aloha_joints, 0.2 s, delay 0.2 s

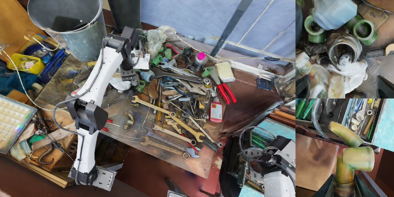R joints -30 85 59 -49 20 49, 238 -431 109, 5 -42 -91, -99 -15 2, 24. L joints -5 137 142 -83 0 63, 499 192 145, 19 -1 -98, -91 -38 -17, 79. Camera 154 0 753, 36 11 -93, 28 -96 -1
[-0.080, 2.394, 2.476, -1.457, 0.001, 1.104, 0.81, -0.518, 1.489, 1.033, -0.848, 0.342, 0.850, 0.24]

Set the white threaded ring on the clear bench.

[-0.080, 2.395, 2.477, -1.457, 0.001, 1.104, 0.80, -0.867, 1.734, 1.123, -0.598, 0.298, 0.724, 0.00]
